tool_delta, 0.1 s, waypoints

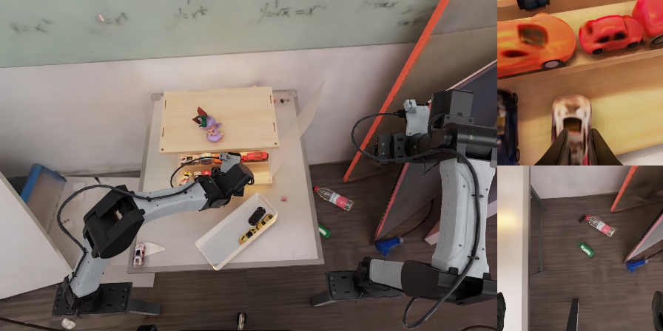R 371 635 387, -2 88 48, 100 0 4, 98. L -47 907 441, 12 74 66, 99 -4 -14, 15. Camera 956, 1 88 47, 100 -1 0

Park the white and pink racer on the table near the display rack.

R500500500 L498497484497496500499
